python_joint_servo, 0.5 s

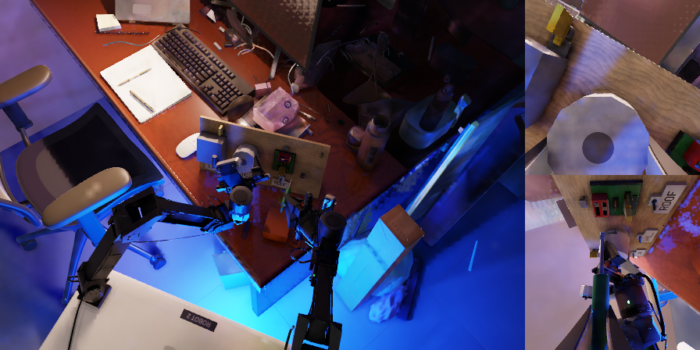R joints 9 83 45 21 -44 92, 384 -123 184, 57 79 -22, -34 -1 -94, 15. L joints -44 125 75 45 -62 -33, 484 45 126, 95 31 -7, 31 -84 44, 71. Camera -153 -269 1244, 47 19 -86, 37 -93 0
right.servo_j([0.159, 1.442, 0.789, 0.362, -0.762, 1.605])
right.gripper.move(0.015)
left.servo_j([-0.771, 2.182, 1.302, 0.785, -1.085, -0.568])
left.gripper.move(0.071)

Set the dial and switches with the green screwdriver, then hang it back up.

right.gripper.move(0.000)
left.servo_j([-0.770, 2.231, 1.289, 0.944, -1.086, -0.492])
left.gripper.move(0.030)
